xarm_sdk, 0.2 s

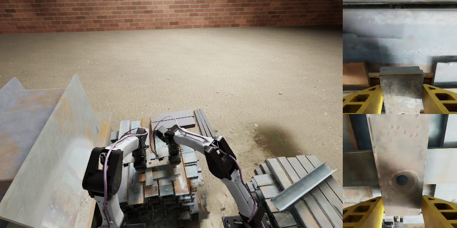R 333 22 34, 0 -2 -100, 99 12 -1, 40. L 312 205 34, 0 0 -100, 99 12 0, 40. Camera -110 63 858, 70 -4 -71, -7 -100 -1
right.set_servo_cartesian([333.3, 22.3, 33.8, -179.7, 1.1, 96.8])
right.set_gripper_position(361)
left.set_servo_cartesian([312.1, 204.9, 34.1, -179.9, 0.2, 96.9])
left.set_gripper_position(362)

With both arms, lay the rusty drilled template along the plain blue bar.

right.set_servo_cartesian([332.1, 24.1, 35.8, -179.7, 0.2, 97.5])
right.set_gripper_position(0)
left.set_gripper_position(0)
